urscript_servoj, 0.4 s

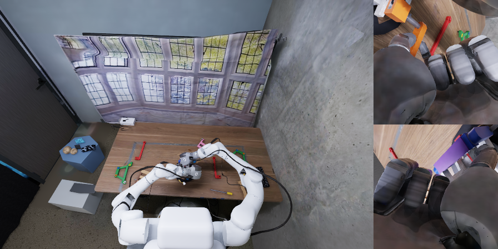R joints 10 -39 -75 -90 -79 55 -10, 519 13 121, 51 5 -86, 9 -100 0, 72, tips -63 -129 234, -60 -215 233, -23 -147 130, -4 -151 127, 16 -156 123. L joints 31 36 43 -119 92 -52 -13, 434 -66 117, 69 -3 -72, 7 -99 11, 7, tips -63 158 219, -63 173 220, -30 149 127, -9 149 125, 11 154 120. Camera -87 5 1293, 65 0 -76, 2 -100 1
servoj([0.1832, -0.6851, -1.3146, -1.5653, -1.3845, 0.9564, -0.1662]) # right
rq_move(61) # right
set_thumb([-0.063, -0.129, 0.234]) # right
set_index([-0.060, -0.215, 0.233]) # right
set_middle([-0.023, -0.147, 0.130]) # right
set_ring([-0.004, -0.151, 0.127]) # right
set_little([0.016, -0.156, 0.123]) # right
servoj([0.5347, 0.6295, 0.7463, -2.0848, 1.6047, -0.9024, -0.2331]) # left
rq_move(236) # left
set_thumb([-0.063, 0.158, 0.219]) # left
set_index([-0.063, 0.173, 0.220]) # left
set_middle([-0.030, 0.149, 0.127]) # left
set_ring([-0.009, 0.149, 0.125]) # left
set_little([0.011, 0.154, 0.120]) # left

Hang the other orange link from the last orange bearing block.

rq_move(176) # right
set_thumb([-0.063, -0.128, 0.234]) # right
servoj([0.5413, 0.6465, 0.7381, -2.0883, 1.6014, -0.9025, -0.2166]) # left
rq_move(255) # left
set_thumb([-0.063, 0.157, 0.220]) # left
